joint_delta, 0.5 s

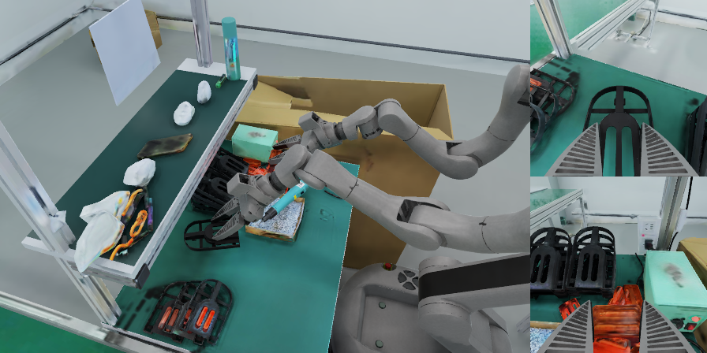R joints -47 -1 -3 -123 2 -70 -1, 654 -200 112, 83 5 -55, 5 -100 -1, 64. L joints 18 -20 3 -75 -24 52 58, 739 137 93, 65 29 -70, 42 -91 1, 54. Camera 426 727 983, 19 -67 -72, -96 -27 0

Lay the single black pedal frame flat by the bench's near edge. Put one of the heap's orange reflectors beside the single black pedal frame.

R494486504490504507511496 L515514507465494532487459
